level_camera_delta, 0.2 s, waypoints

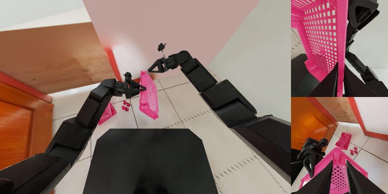R 32 329 367, -89 46 0, 33 65 69, 32. L -8 337 240, 100 9 0, 9 -100 1, 9. Base. Camera 769, 0 87 50, 100 0 0

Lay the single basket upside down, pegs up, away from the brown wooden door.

R497500500500500500501 L500500500500500500491
